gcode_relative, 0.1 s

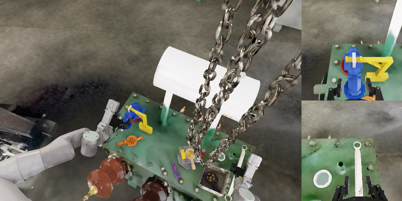R 572 -276 58, 77 -2 -63, -3 -100 0, 35. L 511 320 168, 81 -5 -58, -4 -100 3, 52. Camera 149 0 1107, 47 22 -86, 43 -90 0

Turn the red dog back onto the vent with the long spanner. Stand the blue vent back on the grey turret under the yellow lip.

T1 G91 G1 X1.7 Y-1.6 Z-0.9 A0.0 B0.2 C-0.3 S36.4
T2 G91 G1 X0.0 Y0.0 Z0.0 A0.0 B0.0 C0.0 S52.2
